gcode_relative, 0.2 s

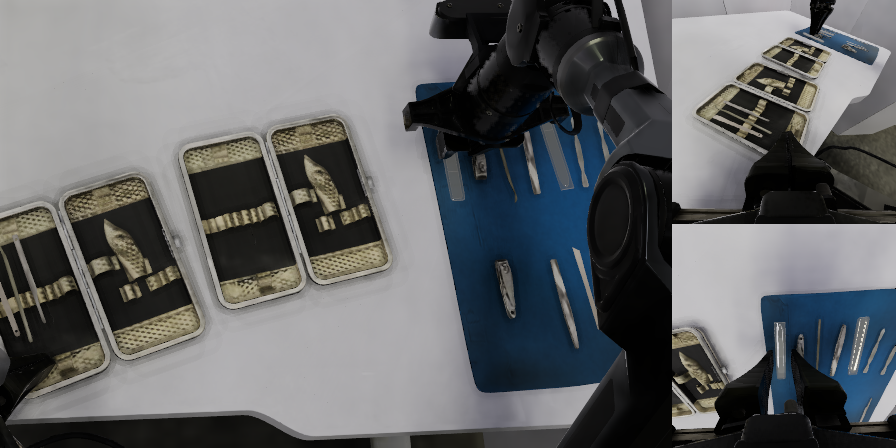R 377 -343 26, 2 0 -100, 8 -100 0, 23. L 171 29 18, 49 -63 -60, -73 -68 11, 0. Camera 2 -13 851, 32 -23 -92, -6 -97 22

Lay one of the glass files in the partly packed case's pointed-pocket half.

T1 G91 G1 X0.0 Y0.0 Z-7.0 A0.0 B0.0 C0.0 S23.6
T2 G91 G1 X0.2 Y0.6 Z0.0 A0.0 B-0.3 C0.1 S0.0
